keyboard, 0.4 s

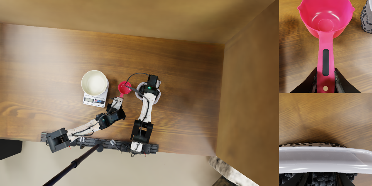R 78 1302 94, 11 99 2, 88 -9 -47, 26. L -137 1280 33, 23 76 61, 93 2 -37, 20. Camera 1342, 0 100 7, 100 0 0

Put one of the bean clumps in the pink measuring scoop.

R> x6 L> x20
